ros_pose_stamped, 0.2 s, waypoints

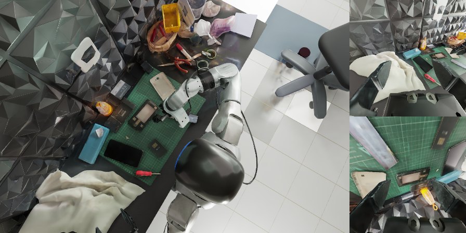R 232 -101 77, 28 29 -91, 14 93 34, 82. L 164 281 231, 89 -36 -26, -38 -93 0, 82. Camera 96 21 921, 10 -16 -98, -86 -52 0
right_pose: {position: {x: 0.2317, y: -0.1015, z: 0.0771}, orientation: {x: 0.095, y: 0.974, z: 0.162, w: 0.128}}
right_gripper: {position: 0.0822}
left_pose: {position: {x: 0.1640, y: 0.2810, z: 0.2308}, orientation: {x: 0.780, y: -0.153, z: 0.595, w: 0.116}}
left_gripper: {position: 0.0822}

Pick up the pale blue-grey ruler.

right_pose: {position: {x: 0.2174, y: -0.1115, z: 0.0575}, orientation: {x: -0.022, y: 0.987, z: 0.089, w: 0.132}}
